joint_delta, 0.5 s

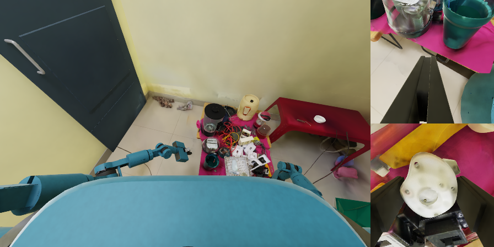R joints 111 -75 92 32 15 -56 -63, 281 -653 47, -1 -1 -100, -73 69 0, 51. L joints -107 -99 153 -48 -38 26 36, 457 -32 176, 19 -64 -74, -96 -27 -1, 0. Torso joints 137. Base. Camera 64 2 1095, 60 0 -80, 0 -100 0

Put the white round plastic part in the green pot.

R477501500576500450516492 B500500500
